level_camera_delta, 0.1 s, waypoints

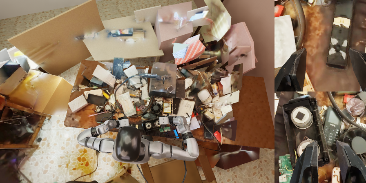R 172 991 112, -64 76 13, -1 -18 98, 24. L -61 1046 89, 66 74 12, 13 4 -99, 59. Camera 1096, 1 95 31, 100 -1 0

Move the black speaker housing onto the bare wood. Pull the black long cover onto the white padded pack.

R489509499499494500499 L512507488496504503499
